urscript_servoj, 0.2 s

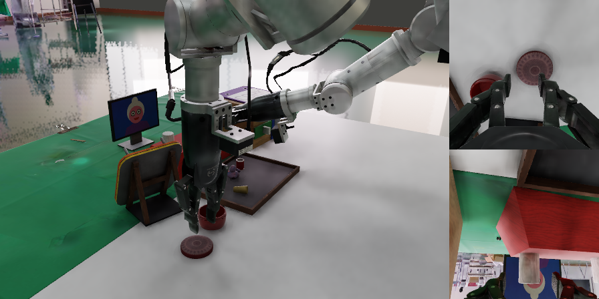R joints 21 -6 -94 47 -14 20 -85, 548 -80 103, 92 17 -34, -19 98 -1, 63. L joints -44 -47 143 -86 -51 71 69, 307 286 55, 3 -1 -100, 17 99 0, 40. Camera -96 820 501, 50 -76 -40, -84 -55 0
servoj([0.3591, -0.1030, -1.6373, 0.8165, -0.2494, 0.3508, -1.4795]) # right
rq_move(121) # right
servoj([-0.7730, -0.8210, 2.4951, -1.5025, -0.8952, 1.2421, 1.2049]) # left
rq_move(170) # left

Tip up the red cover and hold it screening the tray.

servoj([0.4730, -0.1241, -1.5929, 0.6039, -0.2398, 0.4494, -1.5200]) # right
rq_move(123) # right
servoj([-0.7951, -0.7442, 2.4923, -1.5428, -0.8425, 1.3309, 1.0075]) # left
rq_move(191) # left
